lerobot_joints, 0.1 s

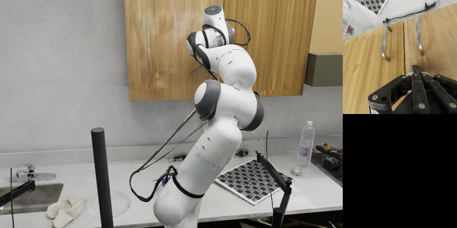R joints 44 -30 -59 -91 -40 118 18, 503 -398 673, 57 -41 -72, 57 82 -2, 1. Camera -786 341 907, 88 -35 -32, -36 -93 0
{"j1.pos": 43.8, "j2.pos": -30.3, "j3.pos": -58.7, "j4.pos": -91.2, "j5.pos": -40.4, "j6.pos": 118.1, "j7.pos": 18.2, "grip.pos": 1}

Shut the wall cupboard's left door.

{"j1.pos": 40.9, "j2.pos": -31.6, "j3.pos": -53.0, "j4.pos": -89.1, "j5.pos": -40.7, "j6.pos": 113.3, "j7.pos": 18.3, "grip.pos": 46}
